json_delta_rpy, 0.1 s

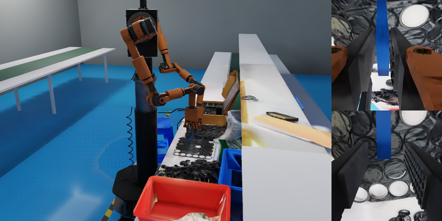R 300 -153 96, 0 0 -100, 92 -39 0, 34. L 323 -92 77, -20 -46 -87, 92 -39 0, 12. Base. Camera 126 -1904 909, 0 94 -34, 100 0 0

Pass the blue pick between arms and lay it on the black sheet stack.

{"right": {"position": {"x": -6.7, "y": -16.1, "z": 11.8}, "grip": 0.48}, "left": {"grip": 0.06}}
